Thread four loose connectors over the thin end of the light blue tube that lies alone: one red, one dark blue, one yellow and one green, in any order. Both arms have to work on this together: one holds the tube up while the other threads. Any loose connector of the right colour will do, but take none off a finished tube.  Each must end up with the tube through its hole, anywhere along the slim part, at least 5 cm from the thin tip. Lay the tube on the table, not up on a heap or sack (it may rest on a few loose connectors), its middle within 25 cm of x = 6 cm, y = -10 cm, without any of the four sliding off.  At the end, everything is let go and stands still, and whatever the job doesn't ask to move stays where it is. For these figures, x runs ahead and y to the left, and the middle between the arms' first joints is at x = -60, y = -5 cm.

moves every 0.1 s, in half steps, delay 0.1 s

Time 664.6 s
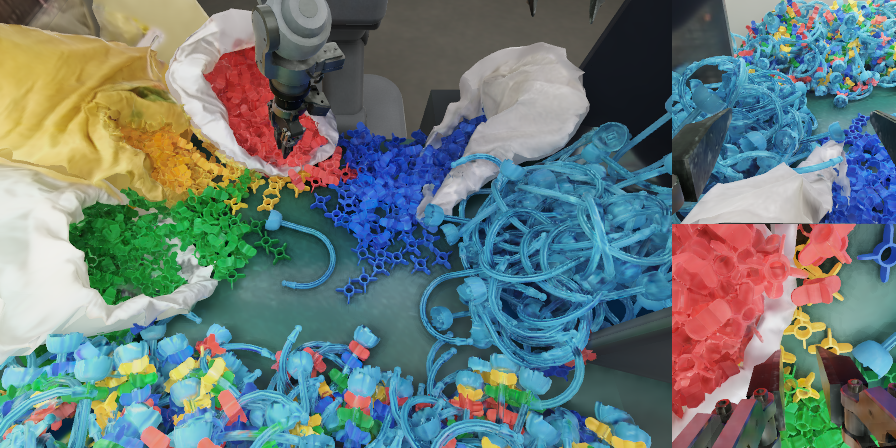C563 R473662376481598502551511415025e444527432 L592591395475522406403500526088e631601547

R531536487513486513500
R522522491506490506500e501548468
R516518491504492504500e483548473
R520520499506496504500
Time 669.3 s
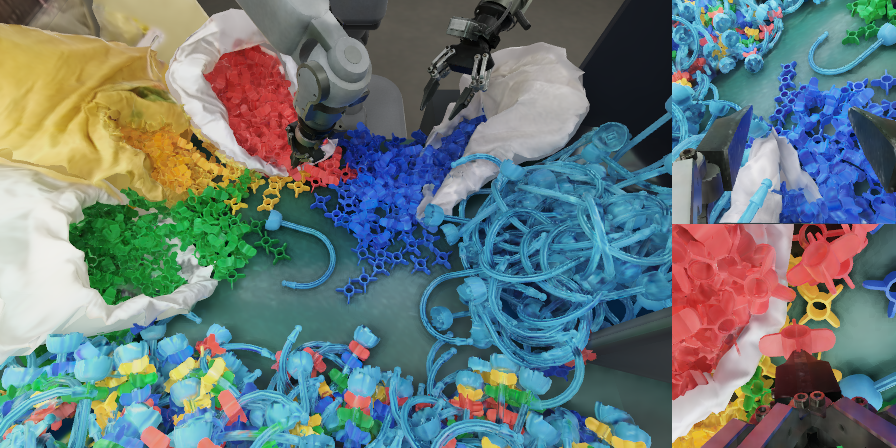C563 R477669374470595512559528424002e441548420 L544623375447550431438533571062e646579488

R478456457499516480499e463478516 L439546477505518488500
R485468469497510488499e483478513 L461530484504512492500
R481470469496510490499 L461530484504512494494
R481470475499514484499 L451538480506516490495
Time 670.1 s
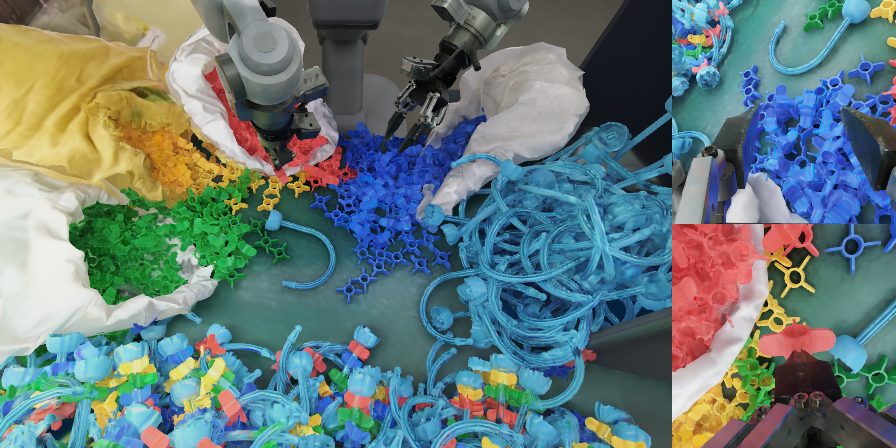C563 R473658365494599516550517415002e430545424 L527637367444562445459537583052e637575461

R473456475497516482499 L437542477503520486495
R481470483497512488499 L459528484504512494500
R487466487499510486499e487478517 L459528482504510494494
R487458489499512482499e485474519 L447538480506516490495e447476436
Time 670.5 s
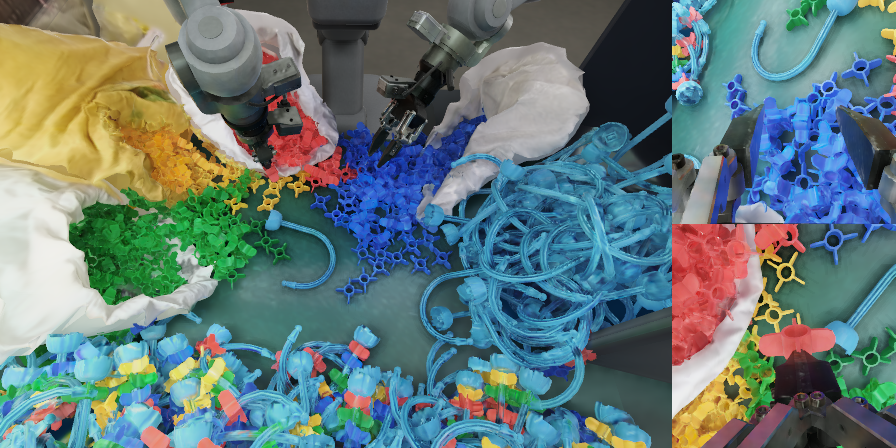C563 R471651363507598517544512411002e424543427 L518643363445568452471539588046e629572448

R469452477497516484499 L435546479505520488500e431472425
R477468485498512490499 L463528482502510494500
R483468489499512488499 L461530484504510494494
R488458493499512484499 L447538482506516490494
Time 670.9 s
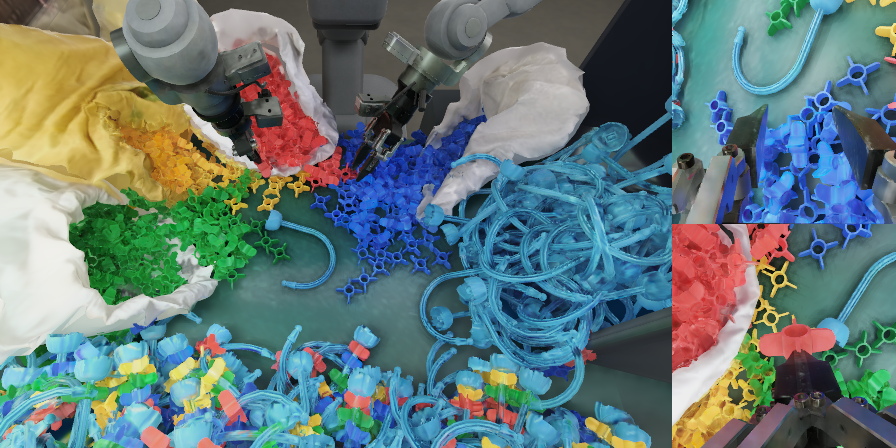C563 R467644360517597515537508407002e420540430 L509650359446574459483539591042e618568437

R477448487497516482499e477480523 L433544479505520488500e417486438
R485462489497510488499e493476516 L459532484504512494500e444486460
R477466487498510490499 L461530482504512492494
R482460491499514484499 L449538480504514490495
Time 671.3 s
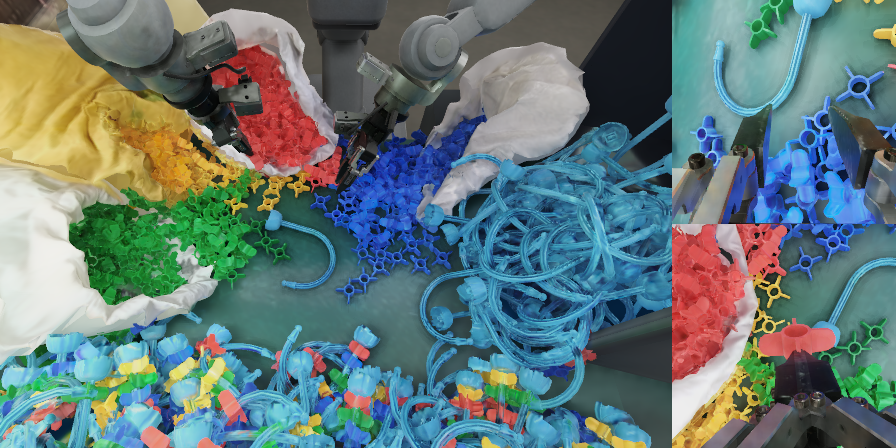C563 R465637359528595513530505405002e416538433 L500656355449579466497537593036e605565428

R475452487499516482499 L435542481504518490500
R483462489499510488499e491488514 L457536488506512494500
R490470490500508490499e498484510 L465530488504508496494
R486474493500508492499 L463528490504510496494
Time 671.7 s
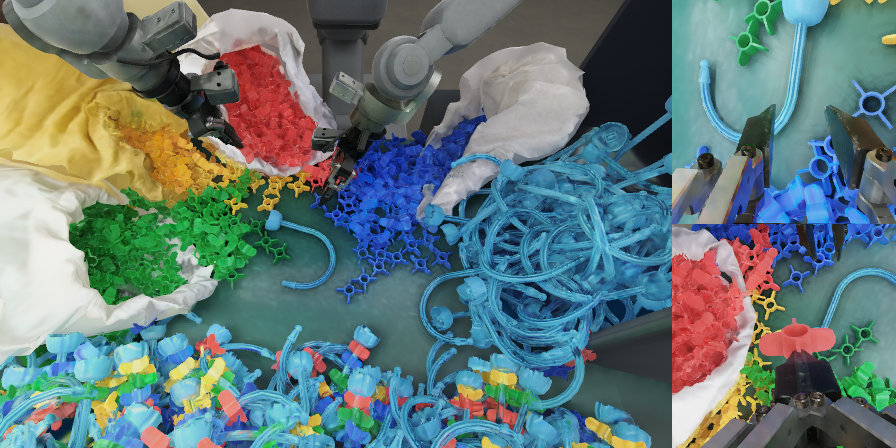C563 R463629357539591511522503402002e412538436 L491662351453583472508536593032e592565421

R486474493498508492499 L462528498506510496495
R488478495498508494499 L470524495504508498500
R492482494500506494499 L474520497502506498500
R496486496500504494499 L476520503504504500500
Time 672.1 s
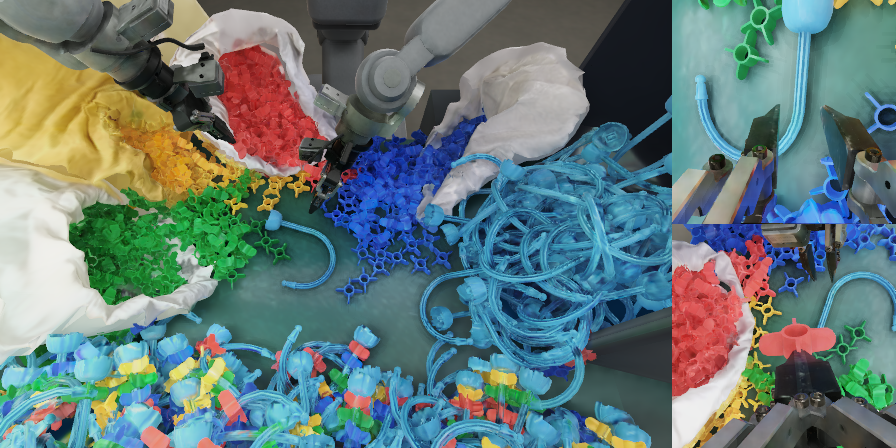C563 R461625356544589509517502401002e411537438 L486665348455586475515535593027e585566419

R496488494e506488504 L476518505504506500500
R496488496498502496499e508486504 L480518505504506500500
R490488494498504498499 L478516505504504500500
R492488496 L478518505504504502500e490530492
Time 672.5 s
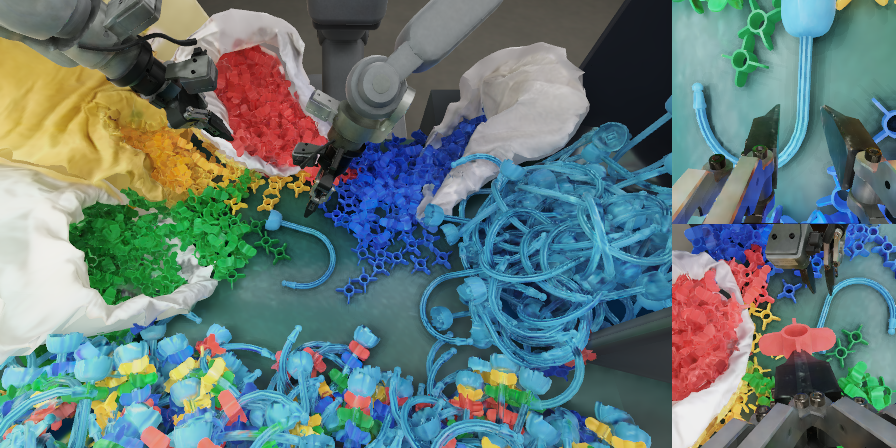C563 R461623356547588508516501401002e411536438 L484667348457587477518534592027e581567417

R496492496 L480516507e498532494
R498494496 L484512509
R498496498 L486506509
R500496498 L488506511
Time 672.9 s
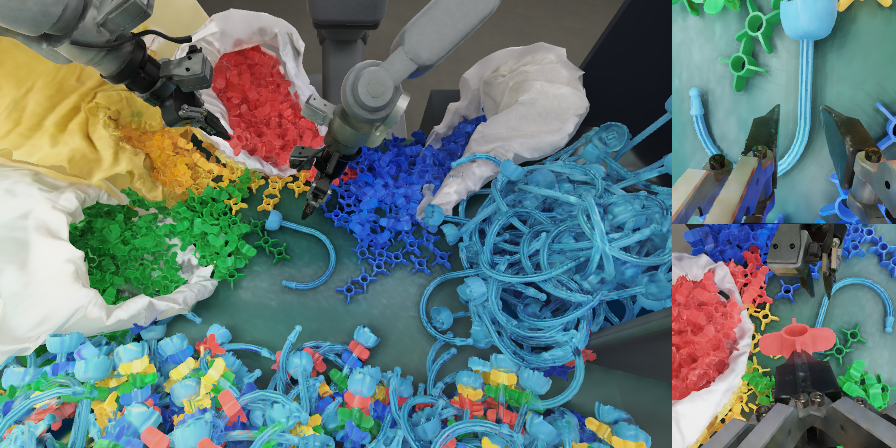C563 R460623355547588508515501401002e410536439 L483668347457587477519533592027e580569417

R500496498 L488506511
L488506511
L490506508
L494502504
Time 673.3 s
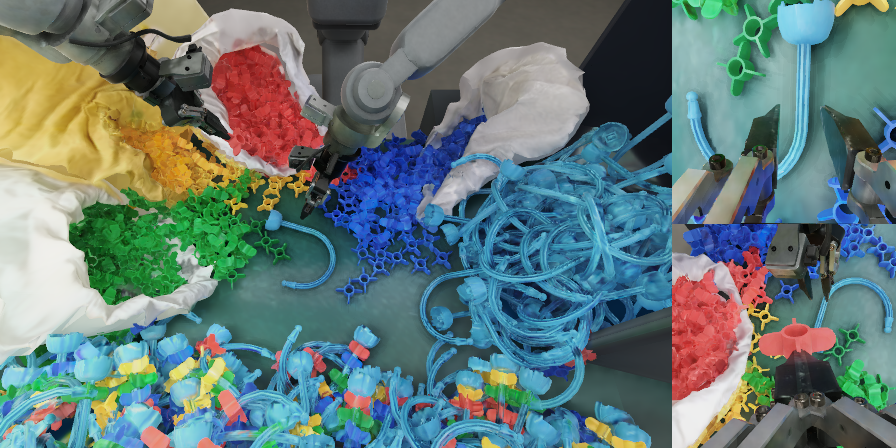C563 R460622355547588507515500401002e410535439 L482669348456587478519533593027e580570417

L496500502
hold
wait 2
L490516502502502500500
L480532503502504500500
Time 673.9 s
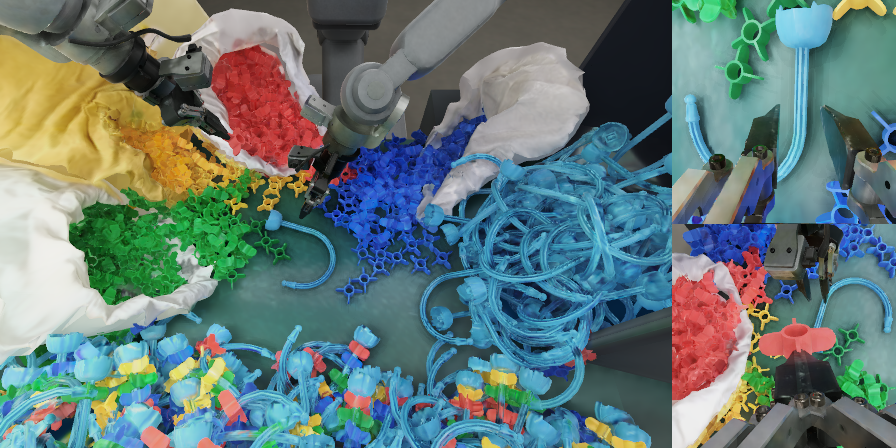C563 R460622355547588507515500401002e410535439 L481669348455587479519532593027e579571416

L478542499
L486542491
L489536488e484540495
L489534488e488540497
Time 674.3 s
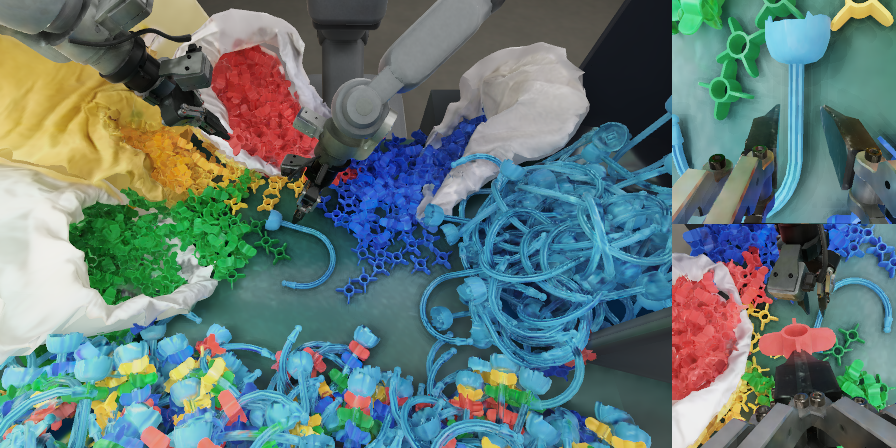C563 R460622355547588507515500401002e411535439 L477677347455587480521532592027e575576415

L488526495
Re510490500 L490520494
Re512488499 L494512494
R496502500 L498508494
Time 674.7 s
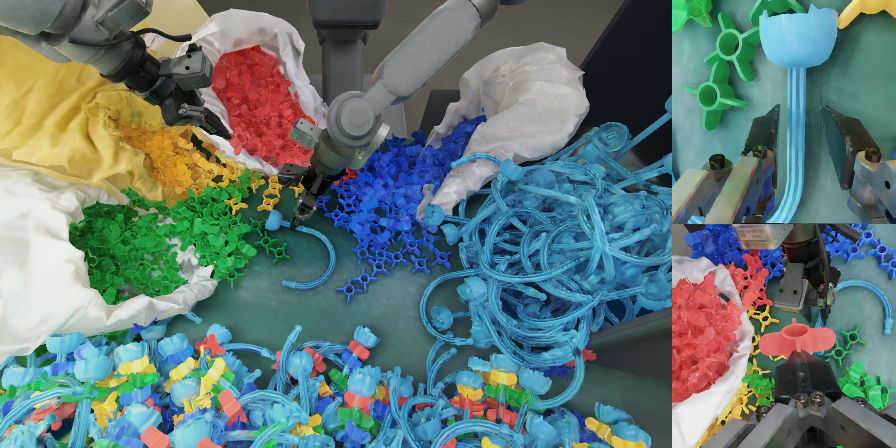C563 R460622355547588507515501401002e411535439 L475681347455587481520531593027e573581415

L500504496500500500473
L502502498500500500473e502510500
L500502500500500500482
L500502500500500500492
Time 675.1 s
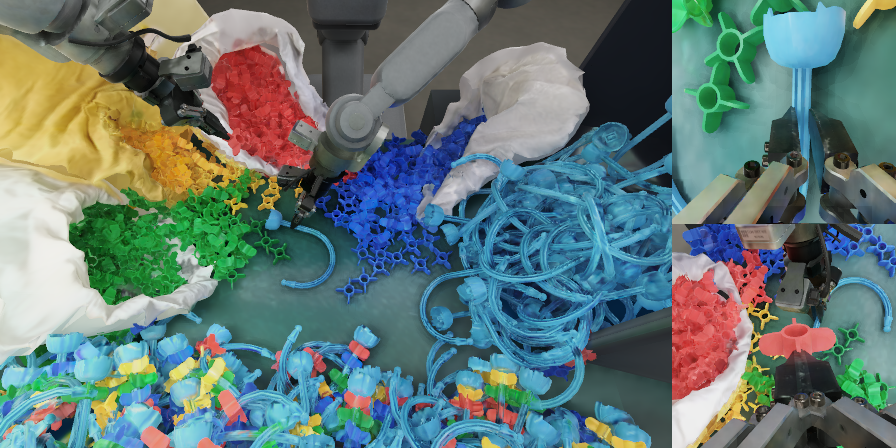C563 R460622355547588507514500401002e412534439 L474681346455587481520531593009e572582414

L502502500500500498492
L502500500500500498492
R508494498502508490499 L502470500
R518488495501514482499 L502442500
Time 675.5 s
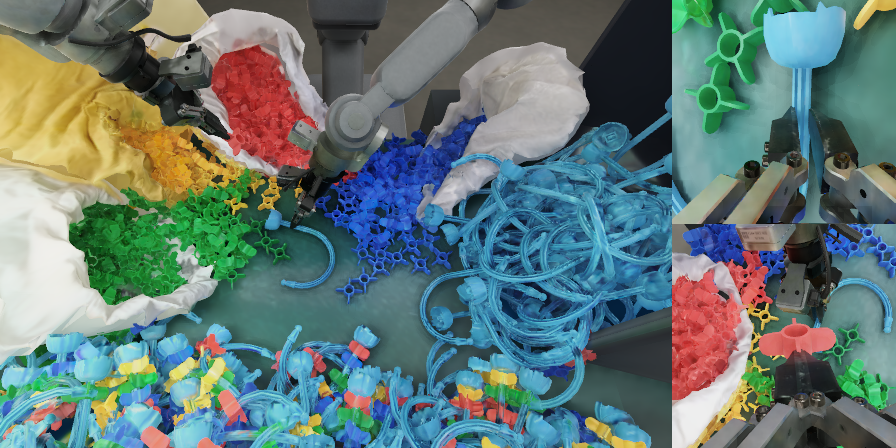C563 R461621355549587507513500401002e411534439 L475681347456588481521530593009e573581415

R518486493501516480499 L498418498498500504492
R512490497499510488499 L496444498e520484503
R512490497499510488499 L506450508502500508492
R520486497501514482499e485498513 L513440517507500512492
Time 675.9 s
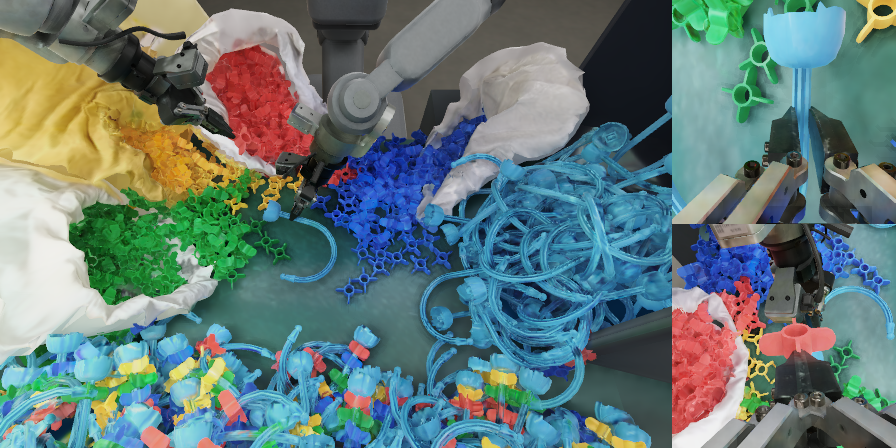C563 R464619353558582502505499400002e407535441 L475670346454587481520531593009e576576415

R520484495501516480499e481500515 L519424515507498516492
R506494500502510490499 L506446508502500510492
R508492500501510488499 L509454516503500514492
R518486495501514482499 L515444525507500520492
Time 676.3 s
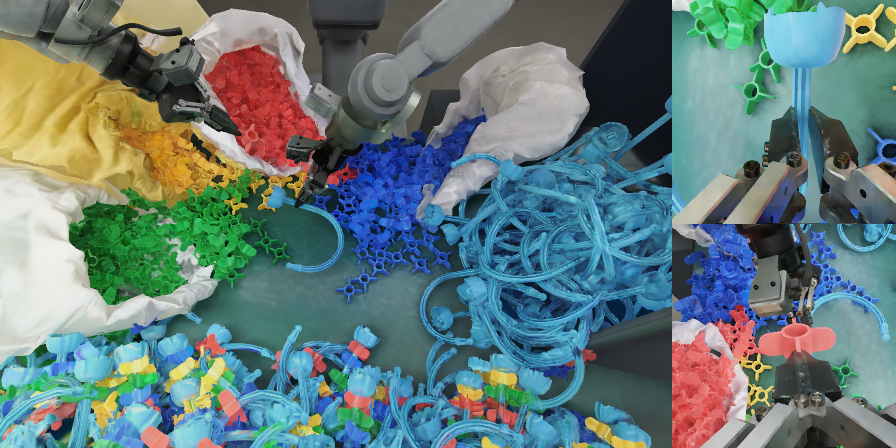C563 R467616352566575497496500400002e404535444 L479659349447583484516529594009e586574418

R520484495501516480499 L529430521509498522492
R512490499499508488499 L515452513505500514492
R514490499499508488499 L513452515505500516492
R520484495501514482499 L517442525507500520492
